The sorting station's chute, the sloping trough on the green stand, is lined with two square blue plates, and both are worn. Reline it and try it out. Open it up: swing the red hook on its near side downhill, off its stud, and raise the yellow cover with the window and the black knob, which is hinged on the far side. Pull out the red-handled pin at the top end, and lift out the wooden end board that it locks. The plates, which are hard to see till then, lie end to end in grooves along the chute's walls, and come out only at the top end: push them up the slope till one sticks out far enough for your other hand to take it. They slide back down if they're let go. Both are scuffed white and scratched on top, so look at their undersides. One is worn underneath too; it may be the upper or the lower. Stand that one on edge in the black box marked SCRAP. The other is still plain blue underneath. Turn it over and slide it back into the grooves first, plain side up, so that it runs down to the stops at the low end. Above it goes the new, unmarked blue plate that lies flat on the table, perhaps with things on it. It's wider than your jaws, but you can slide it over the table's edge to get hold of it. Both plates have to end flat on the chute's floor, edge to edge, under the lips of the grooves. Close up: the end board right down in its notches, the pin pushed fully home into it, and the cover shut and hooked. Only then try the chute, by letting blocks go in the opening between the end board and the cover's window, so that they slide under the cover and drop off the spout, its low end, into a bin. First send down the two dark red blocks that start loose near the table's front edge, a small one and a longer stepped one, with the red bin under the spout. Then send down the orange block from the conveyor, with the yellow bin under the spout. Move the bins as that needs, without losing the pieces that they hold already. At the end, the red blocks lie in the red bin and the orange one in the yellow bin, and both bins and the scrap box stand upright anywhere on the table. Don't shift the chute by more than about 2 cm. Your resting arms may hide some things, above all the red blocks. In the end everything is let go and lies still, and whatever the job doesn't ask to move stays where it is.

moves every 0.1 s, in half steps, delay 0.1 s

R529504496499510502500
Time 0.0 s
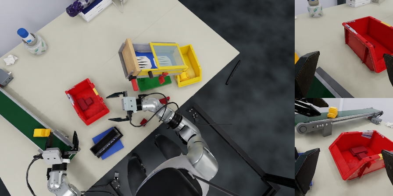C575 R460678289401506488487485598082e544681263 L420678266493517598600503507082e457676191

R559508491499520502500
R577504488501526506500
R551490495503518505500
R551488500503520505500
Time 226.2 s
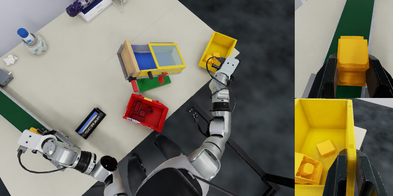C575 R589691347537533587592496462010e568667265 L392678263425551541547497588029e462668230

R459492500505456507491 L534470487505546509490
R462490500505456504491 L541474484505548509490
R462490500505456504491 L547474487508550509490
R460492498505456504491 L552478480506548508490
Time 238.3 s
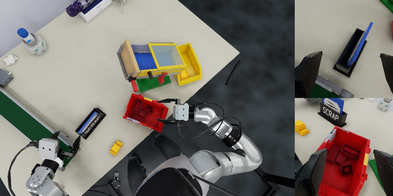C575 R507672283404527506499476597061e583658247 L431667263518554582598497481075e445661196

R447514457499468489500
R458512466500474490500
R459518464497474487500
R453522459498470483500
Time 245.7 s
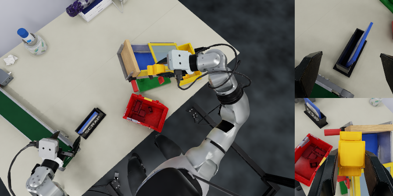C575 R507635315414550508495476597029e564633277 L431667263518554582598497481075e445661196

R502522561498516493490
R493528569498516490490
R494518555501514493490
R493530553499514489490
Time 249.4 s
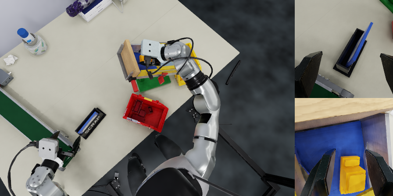C575 R492657333421559518505477597039e547639286 L431667263518554582598497481075e445661196

hold
R524470502
R547436502
R556428501
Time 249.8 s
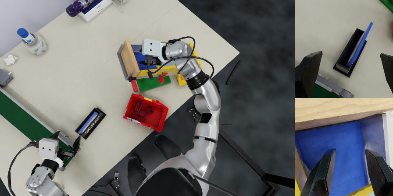C575 R496650333420557518505477597039e548637285 L431667263518554582598497481075e445661196

R550448499
R547470490
R545478483500502500500
R531488484
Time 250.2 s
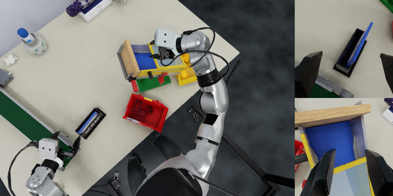C575 R506642333421558520507476597039e552632283 L431667263518554582598497481075e445661196

R516492480499496504536
R517494483500498503536
R525494485499500502522
R510496488
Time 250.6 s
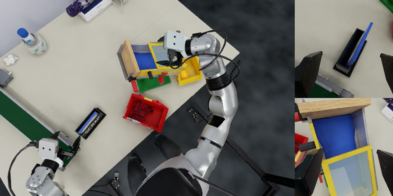C575 R510641330420557520507476597074e557632281 L431667263518554582598497481075e445661196

R507500488
R507506488498498499500
R509508486
R507506485e517488485
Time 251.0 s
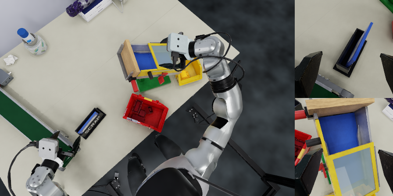C575 R511641328421558519506477597074e560631279 L431667263518554582598497481075e445661196

R509504486498498499500e517486485
R504506488
R501510493
R501506498
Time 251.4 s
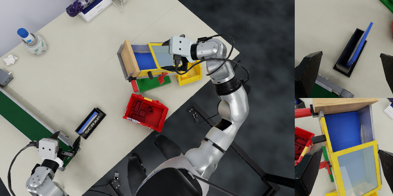C575 R513641326421558518505477597074e562629277 L431667263518554582598497481075e445661196

R500504500
R502504501
R502504501
R502504501
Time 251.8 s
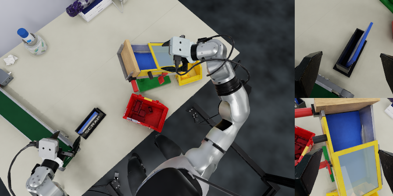C575 R513641326421558518505477597074e563629277 L431667263518554582598497481075e445661196

hold
hold
hold
hold
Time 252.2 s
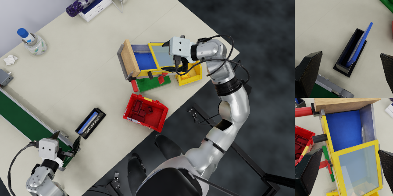C575 R513641326421558518505477597074e563629277 L431667263518554582598497481075e445661196

hold
hold
hold
hold
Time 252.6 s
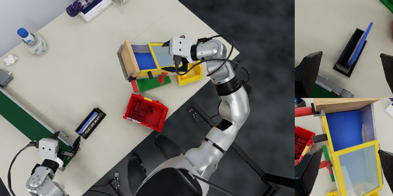C575 R513642326421558518505477597074e563629277 L431667263518554582598497481075e445661196

hold
hold
hold
hold
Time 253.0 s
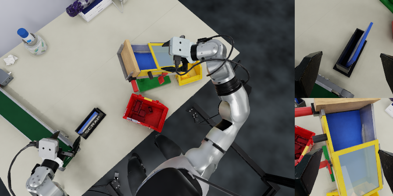C575 R513642326421558518505477597074e563629277 L431667263518554582598497481075e445661196

done
